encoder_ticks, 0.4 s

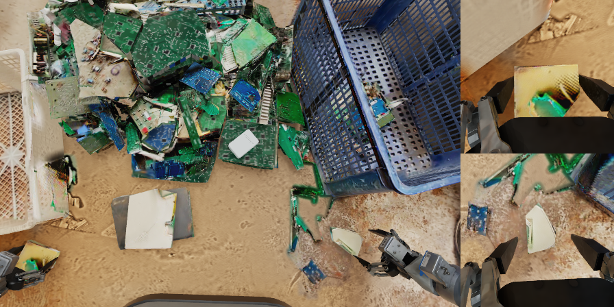R joints -29 8 -73 89 40 4 -12, 198 -430 68, 19 28 -94, 82 -57 0, 87. L joints 90 -14 23 -81 -63 -16 1, 138 490 26, 40 -14 -91, -33 -94 0, 93. Camera 301 8 796, 19 -5 -98, 4 -100 6
1714,2140,1216,3056,2501,2089,1915,87,3068,1886,2306,1131,1333,1866,2060,93

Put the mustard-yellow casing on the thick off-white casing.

1714,2140,1216,3056,2501,2089,1915,88,3104,1961,2308,1053,1297,1841,2036,81
